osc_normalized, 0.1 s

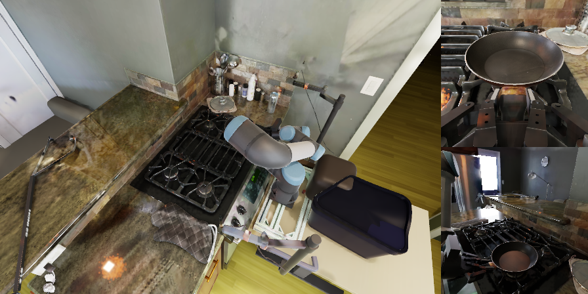R 268 -226 98, 87 -3 -48, -3 -100 1, 34. Camera 33 706 1072, 31 -57 -76, -88 -47 0

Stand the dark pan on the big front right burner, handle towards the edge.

[0.000, 0.000, 0.000, 0.000, 0.000, 0.000, 1.00]
